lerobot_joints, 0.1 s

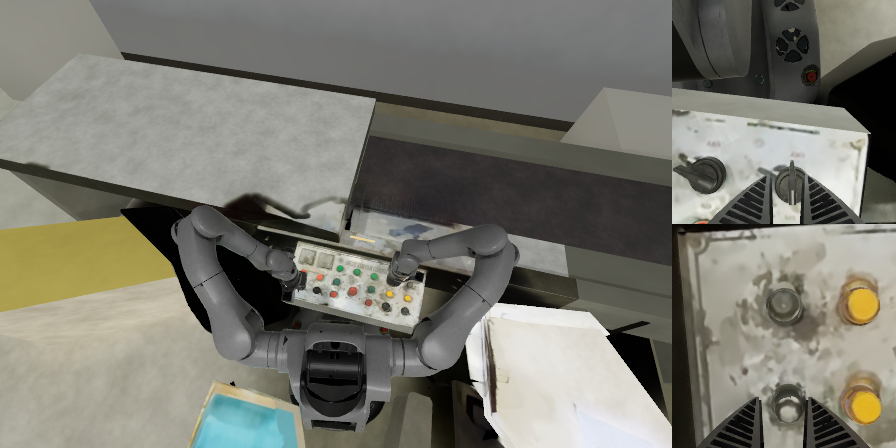R joints 50 -41 -153 -130 -94 42 16, 394 -224 42, 21 -2 -98, -95 24 -21, 33. L joints -56 33 166 -138 24 8 -32, 337 183 44, 14 -3 -99, 7 100 -2, 22. Camera -122 -12 1354, 51 3 -86, 5 -100 -1
{"right_j1.pos": 49.6, "right_j2.pos": -40.8, "right_j3.pos": -153.1, "right_j4.pos": -129.7, "right_j5.pos": -94.2, "right_j6.pos": 41.6, "right_j7.pos": 16.0, "right_grip.pos": 27, "left_j1.pos": -55.9, "left_j2.pos": 32.6, "left_j3.pos": 165.9, "left_j4.pos": -137.7, "left_j5.pos": 24.1, "left_j6.pos": 7.7, "left_j7.pos": -31.7, "left_grip.pos": 19}

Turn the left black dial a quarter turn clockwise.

{"right_j1.pos": 49.6, "right_j2.pos": -40.7, "right_j3.pos": -153.2, "right_j4.pos": -129.9, "right_j5.pos": -93.9, "right_j6.pos": 41.9, "right_j7.pos": 16.0, "right_grip.pos": 22, "left_j1.pos": -54.3, "left_j2.pos": 39.8, "left_j3.pos": 161.8, "left_j4.pos": -139.8, "left_j5.pos": 19.6, "left_j6.pos": 12.3, "left_j7.pos": -36.8, "left_grip.pos": 20}
